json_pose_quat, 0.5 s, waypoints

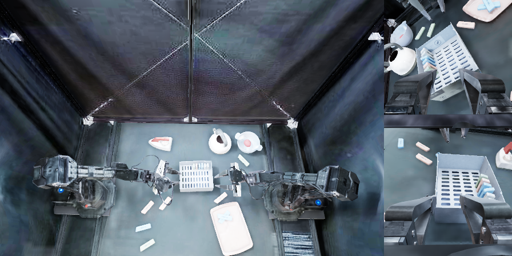R 59 -129 121, 1 89 -46, 100 3 8, 32. L 70 55 127, 7 -84 -55, -84 25 -49, 33. Camera -211 -2 1252, 44 0 -90, 1 -100 1
{"right": {"position": [0.059, -0.129, 0.121], "rotation": [0.347, -0.579, -0.627, -0.388], "gripper": 0.032}, "left": {"position": [0.070, 0.055, 0.127], "rotation": [0.200, 0.433, -0.765, 0.433], "gripper": 0.033}}

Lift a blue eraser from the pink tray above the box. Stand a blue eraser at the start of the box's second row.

{"right": {"position": [-0.043, -0.171, 0.096], "rotation": [0.224, -0.693, -0.658, -0.190], "gripper": 0.037}, "left": {"position": [-0.001, 0.115, 0.122], "rotation": [0.094, 0.197, -0.888, 0.404], "gripper": 0.034}}
